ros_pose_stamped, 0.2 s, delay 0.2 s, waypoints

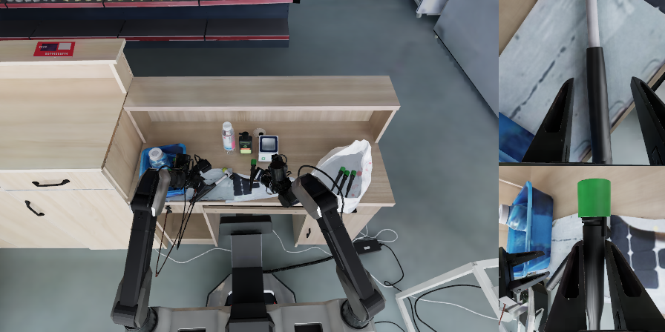R 532 -35 136, 71 57 -42, 7 -65 -76, 15. L 515 172 80, 36 -47 -80, -80 -60 -1, 44. Camera -114 -12 1153, 55 0 -83, -3 -100 -2
right_pose: {position: {x: 0.5320, y: -0.0352, z: 0.1364}, orientation: {x: -0.831, y: 0.130, z: -0.363, w: 0.400}}
right_gripper: {position: 0.0152}
left_pose: {position: {x: 0.5149, y: 0.1724, z: 0.0796}, orientation: {x: 0.849, y: -0.425, z: 0.282, w: 0.137}}
left_gripper: {position: 0.0438}

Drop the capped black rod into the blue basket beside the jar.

right_pose: {position: {x: 0.5251, y: 0.0311, z: 0.1293}, orientation: {x: -0.761, y: 0.299, z: -0.362, w: 0.447}}
right_gripper: {position: 0.0000}
left_pose: {position: {x: 0.4592, y: 0.1359, z: 0.1330}, orientation: {x: 0.874, y: -0.258, z: 0.352, w: 0.216}}
left_gripper: {position: 0.0356}
